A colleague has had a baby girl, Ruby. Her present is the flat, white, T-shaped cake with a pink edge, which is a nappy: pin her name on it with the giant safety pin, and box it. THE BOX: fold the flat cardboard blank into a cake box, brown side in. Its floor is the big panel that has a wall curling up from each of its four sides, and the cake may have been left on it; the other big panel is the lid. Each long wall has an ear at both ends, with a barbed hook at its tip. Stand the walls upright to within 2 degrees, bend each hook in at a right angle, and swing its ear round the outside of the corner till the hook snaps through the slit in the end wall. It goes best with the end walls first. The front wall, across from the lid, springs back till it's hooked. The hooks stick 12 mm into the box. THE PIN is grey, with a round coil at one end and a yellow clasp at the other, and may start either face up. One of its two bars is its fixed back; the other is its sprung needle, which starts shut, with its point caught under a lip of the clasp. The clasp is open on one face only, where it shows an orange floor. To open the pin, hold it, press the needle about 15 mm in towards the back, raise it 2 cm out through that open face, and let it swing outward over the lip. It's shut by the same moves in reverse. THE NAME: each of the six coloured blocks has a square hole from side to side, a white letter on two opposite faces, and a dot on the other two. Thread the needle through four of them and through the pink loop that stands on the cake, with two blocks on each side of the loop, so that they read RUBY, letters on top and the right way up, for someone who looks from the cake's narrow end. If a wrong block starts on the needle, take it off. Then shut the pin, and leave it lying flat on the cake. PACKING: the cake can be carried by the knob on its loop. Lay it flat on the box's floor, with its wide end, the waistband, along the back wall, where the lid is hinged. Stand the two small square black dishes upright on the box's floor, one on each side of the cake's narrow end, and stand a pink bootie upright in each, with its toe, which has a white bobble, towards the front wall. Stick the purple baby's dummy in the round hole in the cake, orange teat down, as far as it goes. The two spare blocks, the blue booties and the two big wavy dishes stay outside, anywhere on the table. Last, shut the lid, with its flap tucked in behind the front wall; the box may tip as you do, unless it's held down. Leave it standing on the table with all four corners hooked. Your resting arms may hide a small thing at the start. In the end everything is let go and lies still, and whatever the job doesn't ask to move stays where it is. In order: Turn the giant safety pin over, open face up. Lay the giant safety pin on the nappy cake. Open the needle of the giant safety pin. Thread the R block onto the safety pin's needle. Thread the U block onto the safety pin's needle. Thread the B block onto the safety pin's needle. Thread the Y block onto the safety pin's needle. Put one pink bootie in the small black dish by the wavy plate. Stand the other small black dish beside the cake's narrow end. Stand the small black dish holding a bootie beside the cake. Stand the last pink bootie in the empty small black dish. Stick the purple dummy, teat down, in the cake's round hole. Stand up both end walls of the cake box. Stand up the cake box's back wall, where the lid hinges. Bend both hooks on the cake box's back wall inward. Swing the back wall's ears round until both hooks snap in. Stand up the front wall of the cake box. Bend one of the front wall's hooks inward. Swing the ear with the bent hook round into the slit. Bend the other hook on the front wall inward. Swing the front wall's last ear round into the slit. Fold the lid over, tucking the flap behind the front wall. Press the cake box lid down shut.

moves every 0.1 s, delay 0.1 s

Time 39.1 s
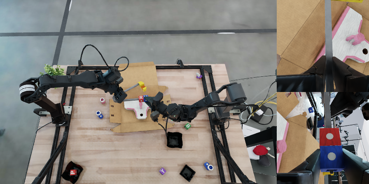C565 R507725344419516556497403524026 L478730357552584514555479419009

R496499500500500501517
R500500500500500500513
hold
hold
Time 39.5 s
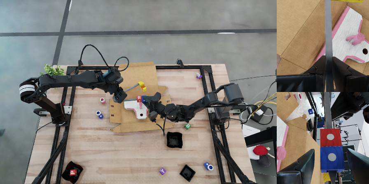C565 R505725344419516556497403524041 L478730357552584514555479419009

hold
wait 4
R503499494
R506497488
R512497480501499497500
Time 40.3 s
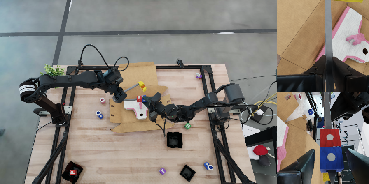C565 R505724343419516556497403524041 L478730357552584514555479419009

R515497477502497494500
R522503478506492483507
R528508480509487474507
R535514483512483467505 L493504500503500501492
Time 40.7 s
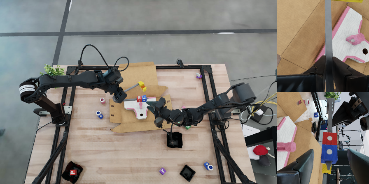C565 R513724334418525551482403518045 L478730357552584514555479419009

R538519485513481465500 L485507499507500502492
R539519486510479466500 L477510500511500504492
R539520487508478465500 L473512499513500505492
R540519488506477465500 L472514499513500504492
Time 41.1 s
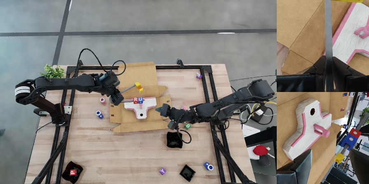C565 R528730328426557535437423493048 L471733356549584522555490417009

R540518488505476466500 L473515499513500504492
R540518488502475467500 L480520500513500505492
R541519487499475467500 L488525500514500505492
R541519488496475467500 L496523501511500503492
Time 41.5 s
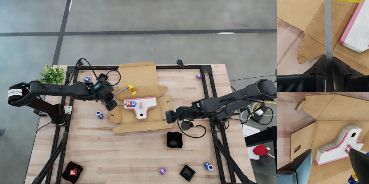C565 R545737324452586517415460465048 L462740356543582537555509417009

R542518488495474467500 L501519501509500502492
R541517488491475469500 L502510501505500501492
R539516488487477471500 L501503500
R531513491488483476500
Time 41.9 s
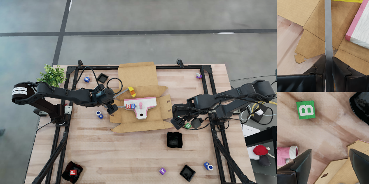C565 R561744319492600497422491439048 L462746356541579546554519418009

R526510492490486481500
R517506495494491488500
R510504497496495492500
R504502499498497496500
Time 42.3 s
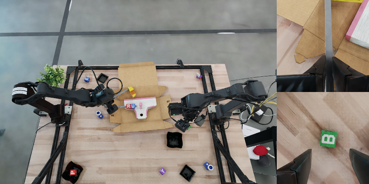C565 R570747316517597484432500426048 L462746356541579545554519418009

hold
hold
hold
hold
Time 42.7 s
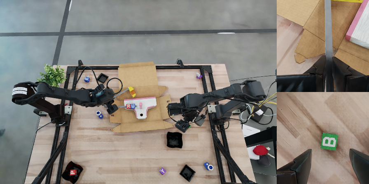C565 R571747316519597483433500425048 L462746356541579545554519418009

R500500499502508500500 L507500500
R500500499504515500500 L513501501
R501500499507525499500 L517501502
R501500499509531498500 L518502502500500498492
R502500498512540498500 L522504502500500497492
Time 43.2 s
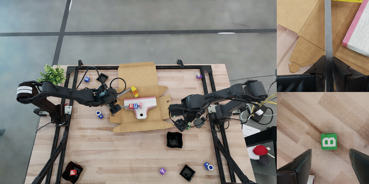C565 R571747316516598486417506444048 L467747356541579545554519418009

R503501498513547498500 L527504503500500496492
R503500499512553500500 L530504502501500495492
R502500499511555502500 L531504502501500495492
R502500498510555504500 L531504502500500495492
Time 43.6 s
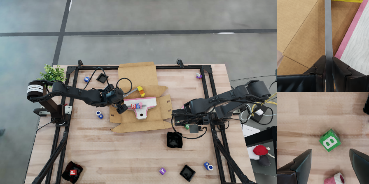C565 R572747315511599496401512509048 L477749357546576546554517418009

R503501498510556504500 L531504503500500495492
R503500498508556506500 L527501502500500497492
R502500498507556508500 L523499502
R502500498505556509500 L512498501
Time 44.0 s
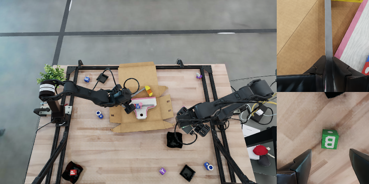C565 R572747314504600505435499576048 L489750358549574546555514418009

R502500498503556511500 L504500501
R503500498502556512500
R503500498501555512500
R502500498499551512500
